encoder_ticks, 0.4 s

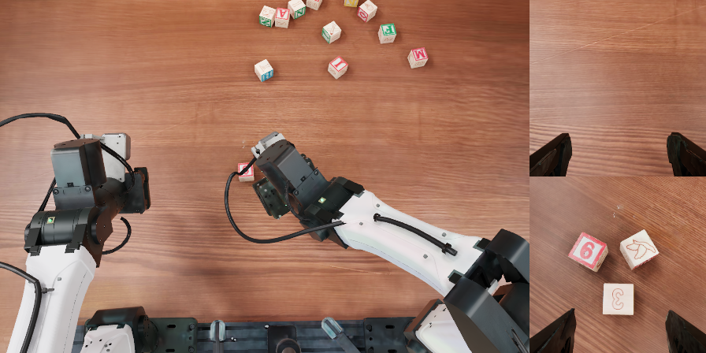R joints 45 91 48 -13 9 10, 282 3 88, 48 28 -83, 53 -85 2, 59. L joints 4 60 37 -35 1 3, 266 265 138, 55 1 -84, 2 -100 0, 60. Camera 29 16 876, 31 1 -95, 0 -100 -1
2563,3080,2592,1896,2146,2167,59,2092,2729,2472,1650,2063,2079,60

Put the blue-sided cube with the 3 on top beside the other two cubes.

2567,3014,2617,1862,2150,2173,60,2092,2729,2472,1650,2063,2079,60
